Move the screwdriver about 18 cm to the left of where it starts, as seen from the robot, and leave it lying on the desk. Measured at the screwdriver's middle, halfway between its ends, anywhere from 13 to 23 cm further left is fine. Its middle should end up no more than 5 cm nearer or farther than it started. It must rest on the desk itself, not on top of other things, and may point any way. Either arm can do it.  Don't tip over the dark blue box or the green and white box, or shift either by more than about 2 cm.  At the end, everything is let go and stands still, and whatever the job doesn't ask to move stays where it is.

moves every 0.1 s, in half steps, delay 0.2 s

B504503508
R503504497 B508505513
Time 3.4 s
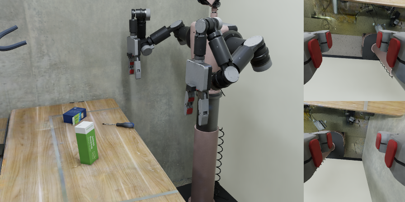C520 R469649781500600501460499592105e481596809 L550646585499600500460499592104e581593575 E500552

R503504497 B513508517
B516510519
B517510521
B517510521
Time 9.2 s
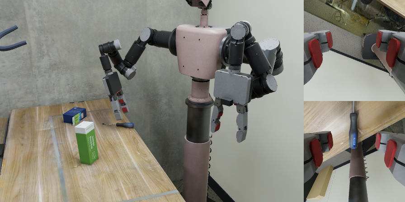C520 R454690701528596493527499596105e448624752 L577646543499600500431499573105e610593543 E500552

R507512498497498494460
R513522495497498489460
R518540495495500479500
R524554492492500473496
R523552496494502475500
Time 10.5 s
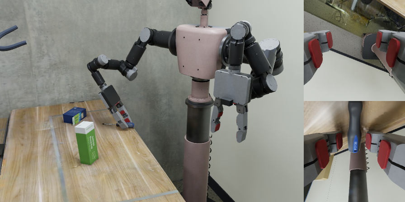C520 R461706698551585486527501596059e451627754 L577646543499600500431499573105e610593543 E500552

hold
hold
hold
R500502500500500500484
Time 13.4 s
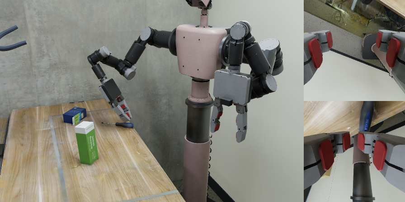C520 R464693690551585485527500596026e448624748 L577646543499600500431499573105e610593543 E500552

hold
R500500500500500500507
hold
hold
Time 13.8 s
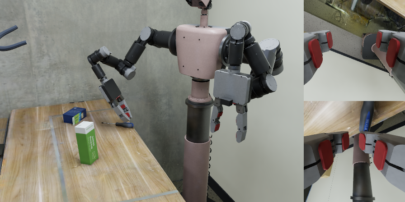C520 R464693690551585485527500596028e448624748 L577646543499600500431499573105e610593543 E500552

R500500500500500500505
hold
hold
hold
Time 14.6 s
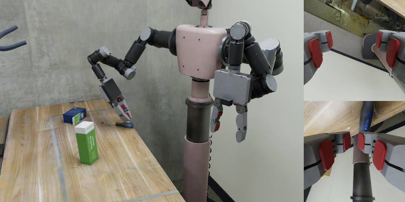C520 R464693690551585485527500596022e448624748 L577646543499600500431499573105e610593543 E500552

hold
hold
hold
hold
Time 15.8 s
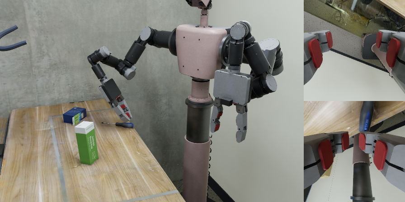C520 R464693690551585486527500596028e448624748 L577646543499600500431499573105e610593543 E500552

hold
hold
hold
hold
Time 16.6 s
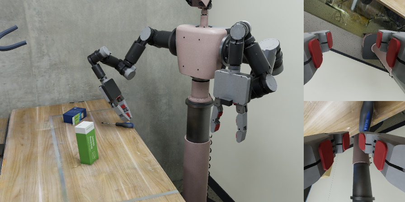C520 R464693691551585486527500596024e448624748 L577646543499600500431499573105e610593543 E500552

hold
hold
hold
R500500500500500500506
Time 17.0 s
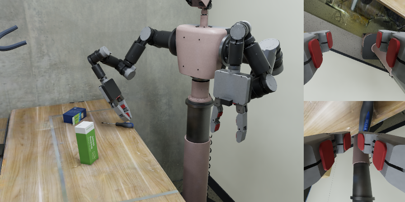C520 R464693691551585486527500596022e448624748 L577646543499600500431499573105e610593543 E500552

hold
hold
R500500500500500500506
hold
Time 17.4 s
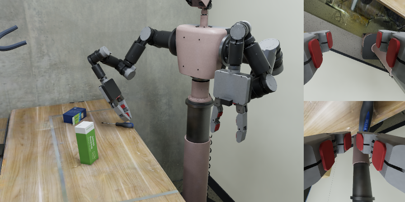C520 R464693691551585486527500596024e448624748 L577646543499600500431499573105e610593543 E500552

hold
hold
hold
hold
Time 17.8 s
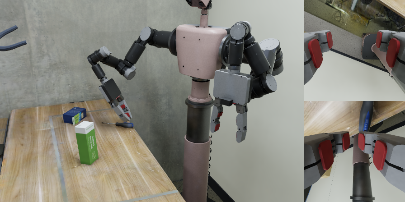C520 R464693691551585486527500596027e448624748 L577646543499600500431499573105e610593543 E500552

hold
R500500500500500500506
hold
hold
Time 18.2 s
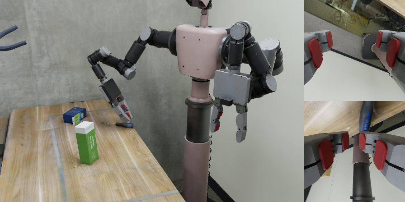C520 R464693691551585486527500596028e448624748 L577646543499600500431499573105e610593543 E500552

R500500500500500500506
hold
hold
hold
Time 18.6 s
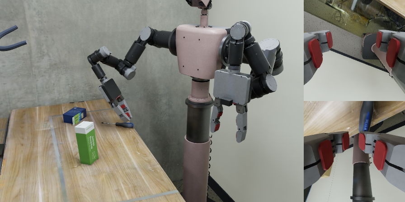C520 R464693691551585486527500596025e448624748 L577646543499600500431499573105e610593543 E500552

hold
hold
hold
R501500499500500500506
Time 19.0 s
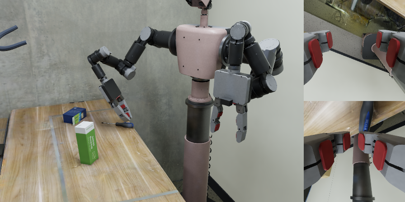C520 R464693691551585486527500596023e448624748 L577646543499600500431499573105e610593543 E500552

hold
hold
R500500500500500500506
hold
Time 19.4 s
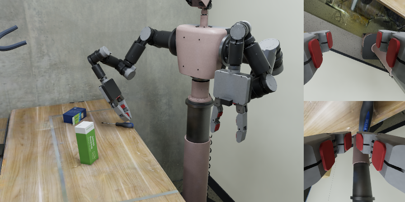C520 R464693691551585486527500596024e448624748 L577646543499600500431499573105e610593543 E500552

hold
hold
hold
hold
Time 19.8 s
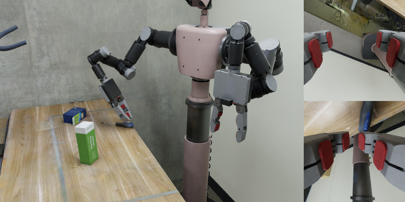C520 R464693691551585486527500596028e448624748 L577646543499600500431499573105e610593543 E500552

hold
hold
hold
hold
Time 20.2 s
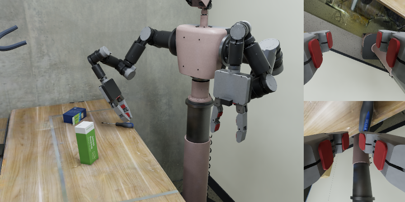C520 R464693691551585486527500596027e448624748 L577646543499600500431499573105e610593543 E500552

R500500500500500500505
hold
hold
R500500500500500500507
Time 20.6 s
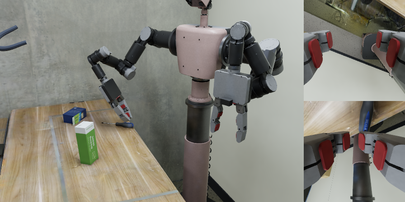C520 R464693691551585486527500596023e448624748 L577646543499600500431499573105e610593543 E500552

hold
hold
R500500500500500500506
hold
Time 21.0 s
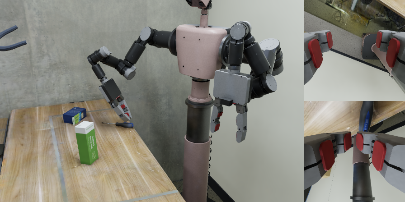C520 R464693691551585486527500596024e448624748 L577646543499600500431499573105e610593543 E500552

hold
hold
hold
hold
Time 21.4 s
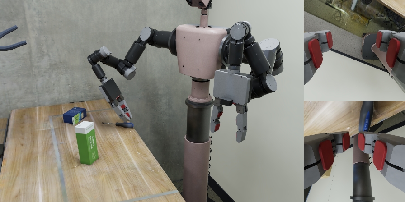C520 R464693691551585486527500596027e448624748 L577646543499600500431499573105e610593543 E500552

hold
R500500500500500500506
hold
hold
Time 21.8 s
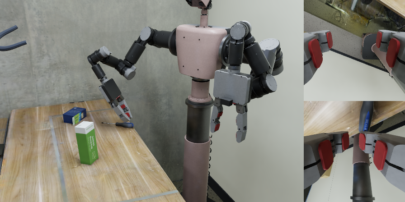C520 R464693691551585486527500596028e448624748 L577646543499600500431499573105e610593543 E500552

R500500500500500500505
hold
hold
hold
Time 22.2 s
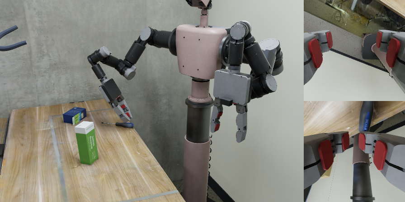C520 R464693691551585486527500596025e448624748 L577646543499600500431499573105e610593543 E500552

R499500499500500500506
hold
hold
R495500506500500500539
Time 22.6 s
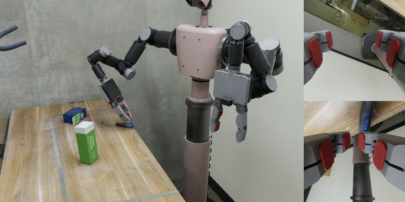C520 R464693691551585486527500596022e448624748 L577646543499600500431499573105e610593543 E500552

R489500512500500500535
R482502519500500500510
R475504524
R467518538501500499505
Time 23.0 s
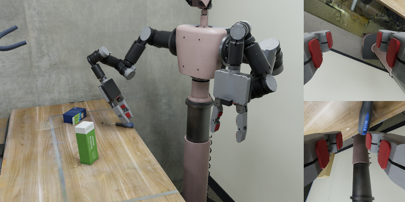C520 R463693692551585486527500596057e448624749 L577646543499600500431499573105e610593543 E500552

R463532548
R487536529
R513536504500502500506
R520532496
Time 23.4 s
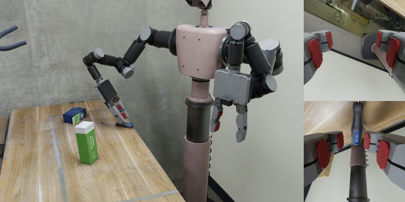C520 R456698699551585486526500596057e447622752 L577646543499600500431499573105e610593543 E500552

R518526495
R514520497501500499492
R510516498501500499485
R504510498
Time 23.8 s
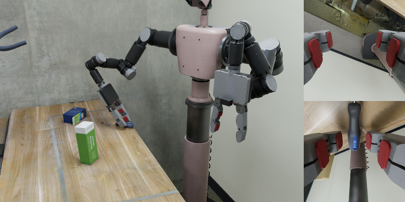C520 R459704699551585485527500596052e450625754 L577646543499600500431499573105e610593543 E500552

R503506500500500500508
hold
hold
R500500500500500500507
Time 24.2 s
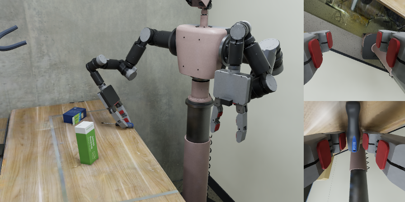C520 R460706699551585486528500596042e450626754 L577646543499600500431499573105e610593543 E500552

R500500500
hold
R501500499500500500508
hold
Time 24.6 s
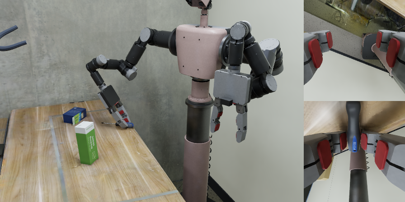C520 R460706699551585486528499596043e451626754 L577646543499600500431499573105e610593543 E500552

hold
R500500500500500500507
hold
hold
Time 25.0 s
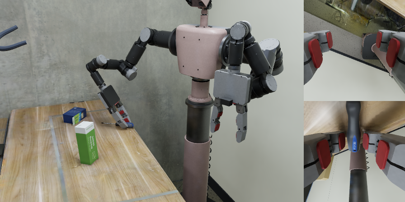C520 R460706699551585486528500596046e451626754 L577646543499600500431499573105e610593543 E500552

R500500500500500500508
hold
hold
R500500500500500500507
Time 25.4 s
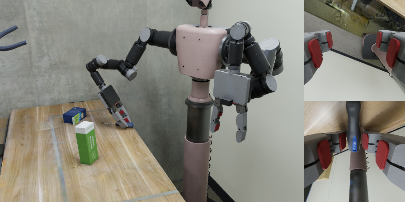C520 R460706699551585486528500596041e451626754 L577646543499600500431499573105e610593543 E500552

hold
hold
R500500500500500500506
hold
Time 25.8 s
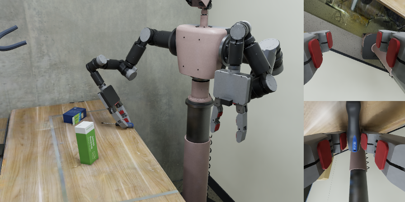C520 R460706699551585486527500596043e451626754 L577646543499600500431499573105e610593543 E500552

hold
R500500500500500500507
hold
hold
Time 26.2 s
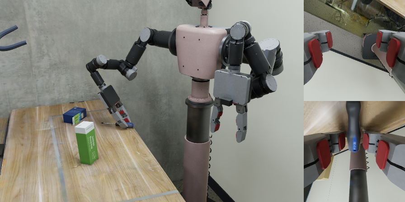C520 R460706699551585486527500596046e451626754 L577646543499600500431499573105e610593543 E500552

R500500500500500500506
hold
hold
R500500500500500500508
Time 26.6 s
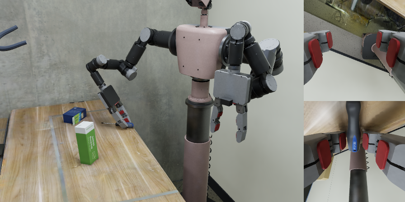C520 R460706699551585486527500596042e451626754 L577646543499600500431499573105e610593543 E500552

hold
hold
R500500500500500500506
hold
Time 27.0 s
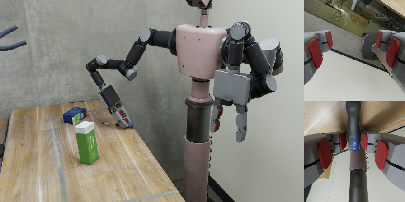C520 R460706699551585486527500596044e451626754 L577646543499600500431499573105e610593543 E500552

hold
R500500500500500500508
hold
hold
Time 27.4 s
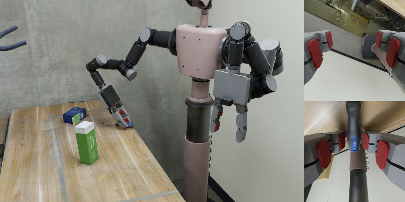C520 R460706699551585486527500596045e451626754 L577646543499600500431499573105e610593543 E500552

R500500500500500500508
hold
hold
R500500500500500500507
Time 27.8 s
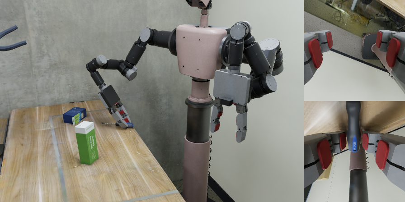C520 R460706699551585486527499596042e451626754 L577646543499600500431499573105e610593543 E500552

hold
hold
hold
hold
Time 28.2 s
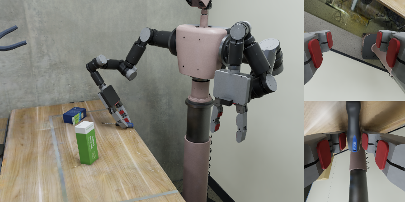C520 R460706699551585486527499596045e451626754 L577646543499600500431499573105e610593543 E500552

hold
hold
hold
hold
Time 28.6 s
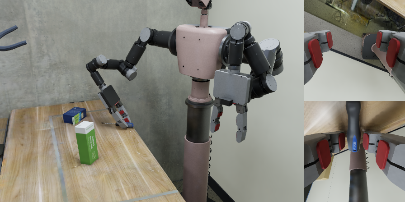C520 R460706699551585486527499596045e451626754 L577646543499600500431499573105e610593543 E500552

R499500499500500500505
hold
hold
R500500500500500500507
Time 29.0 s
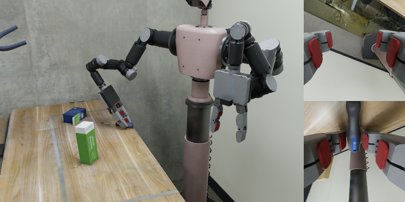C520 R460706699551585486527499596042e451626754 L577646543499600500431499573105e610593543 E500552

hold
hold
R500500500500500500507
hold
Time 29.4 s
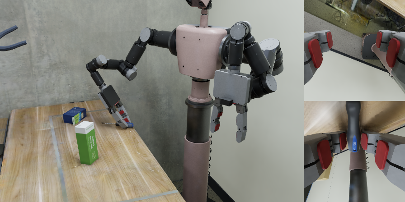C520 R460706699551585486527499596044e451626754 L577646543499600500431499573105e610593543 E500552

hold
R500500500500500500506
hold
hold
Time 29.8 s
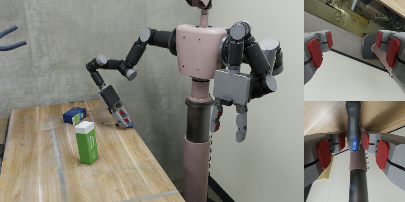C520 R460706699551585486527499596044e451626754 L577646543499600500431499573105e610593543 E500552

R500500500500500500505
hold
hold
R500500500500500500506
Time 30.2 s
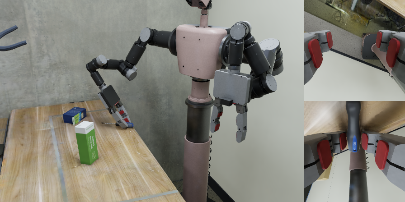C520 R460706699551585486527499596042e451626754 L577646543499600500431499573105e610593543 E500552

hold
hold
R500500500500500500505
hold
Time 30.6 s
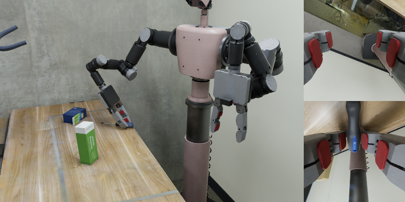C520 R460706699551585486527499596045e451626754 L577646543499600500431499573105e610593543 E500552

hold
R500500500500500500505
hold
hold
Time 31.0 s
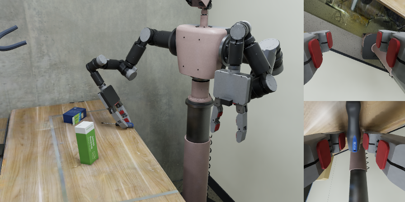C520 R460706699551585486527499596044e451626754 L577646543499600500431499573105e610593543 E500552

hold
hold
hold
hold
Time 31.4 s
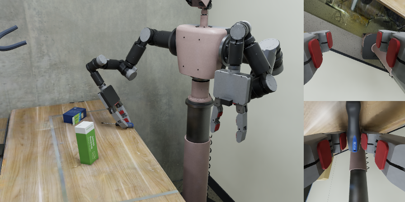C520 R460706699551585486527499596043e451626754 L577646543499600500431499573105e610593543 E500552

hold
hold
hold
hold
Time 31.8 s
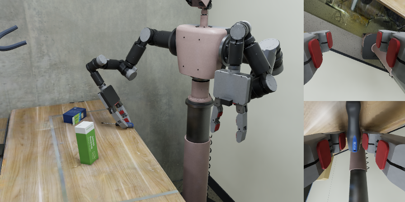C520 R460706699551585486527499596046e451626754 L577646543499600500431499573105e610593543 E500552

hold
hold
hold
R500500500500500500505
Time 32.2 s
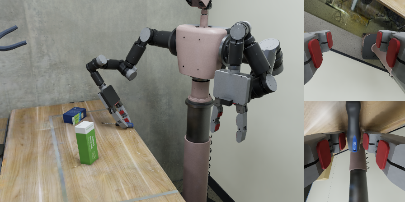C520 R460706699551585486527499596043e451626754 L577646543499600500431499573105e610593543 E500552

hold
hold
R500500500500500500506
hold
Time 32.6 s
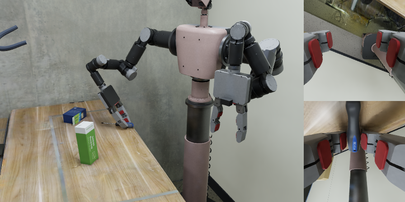C520 R460706699551585486527499596043e451626754 L577646543499600500431499573105e610593543 E500552

hold
R500500500500500500507
hold
hold
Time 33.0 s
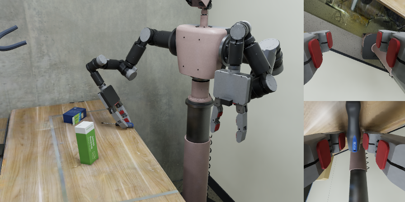C520 R460706699551585486527499596046e451626754 L577646543499600500431499573105e610593543 E500552

R500500500500500500508
hold
hold
R500500500500500500506
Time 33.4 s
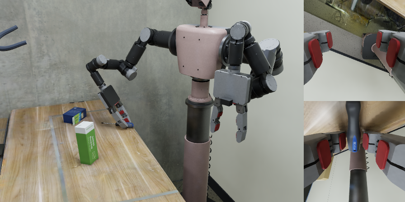C520 R460706699551585486527499596043e451626754 L577646543499600500431499573105e610593543 E500552

hold
hold
R500500500500500500505
hold
